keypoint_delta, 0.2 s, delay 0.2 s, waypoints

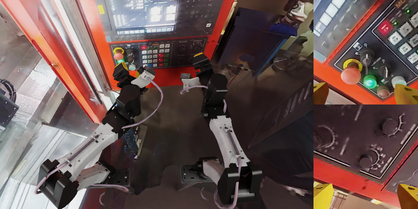R 187 613 523, -12 1 99, -44 -90 -5, 69. L -97 590 464, -10 0 100, 68 73 7, 69. Camera 2000, 0 89 46, 100 -1 0

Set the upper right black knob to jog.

R500499500499506500497497501 L499506496500507500495499500
